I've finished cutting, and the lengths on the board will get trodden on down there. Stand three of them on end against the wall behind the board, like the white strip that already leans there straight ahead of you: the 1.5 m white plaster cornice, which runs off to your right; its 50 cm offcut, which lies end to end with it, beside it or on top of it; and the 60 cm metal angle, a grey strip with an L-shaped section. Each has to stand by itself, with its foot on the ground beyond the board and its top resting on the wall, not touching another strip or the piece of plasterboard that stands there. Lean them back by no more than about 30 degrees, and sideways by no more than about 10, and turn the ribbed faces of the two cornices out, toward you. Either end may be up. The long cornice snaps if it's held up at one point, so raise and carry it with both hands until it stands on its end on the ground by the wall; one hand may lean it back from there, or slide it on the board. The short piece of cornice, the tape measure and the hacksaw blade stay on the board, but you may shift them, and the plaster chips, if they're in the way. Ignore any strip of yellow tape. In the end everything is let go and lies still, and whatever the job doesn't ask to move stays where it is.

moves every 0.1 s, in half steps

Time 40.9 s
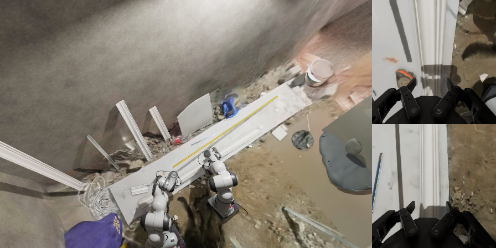C568 R553999388520597511552499415088e558927307 L439999317476595483554499416088e437933238

R491504506
R491502506
R491500506
R492500504
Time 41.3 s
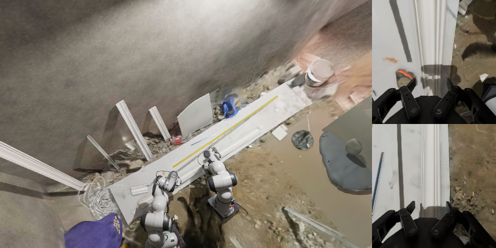C568 R552999389520597512553500415088e557927307 L439999317476595483554499416088e437933238

R496500502
hold
hold
hold
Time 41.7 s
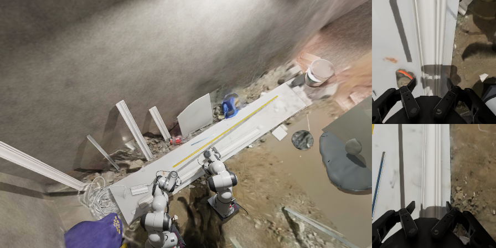C568 R552999389519597513554500416088e557927308 L439999317476595483554499416088e437933238

hold
hold
R500514503 L496514502
R500528507 L492528504502502501500
R506542509 L487544501
